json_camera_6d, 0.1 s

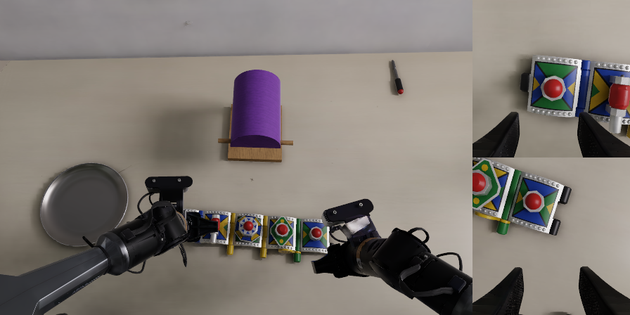R 206 179 730, -3 21 98, 97 -21 8, 46. L -120 138 796, -5 16 99, 100 0 5, 47. Camera 872, -3 -43 -90
{"right": {"position": [0.206, 0.179, 0.730], "rotation": [-0.222, -0.955, 0.199, 0.975, -0.210, 0.079], "gripper": 0.046}, "left": {"position": [-0.120, 0.138, 0.796], "rotation": [-0.005, -0.987, 0.162, 0.998, 0.004, 0.055], "gripper": 0.047}}

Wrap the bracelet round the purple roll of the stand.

{"right": {"position": [0.194, 0.166, 0.750], "rotation": [-0.263, -0.962, 0.076, 0.964, -0.258, 0.068], "gripper": 0.046}, "left": {"position": [-0.117, 0.140, 0.798], "rotation": [-0.170, -0.980, 0.104, 0.981, -0.159, 0.107], "gripper": 0.048}}
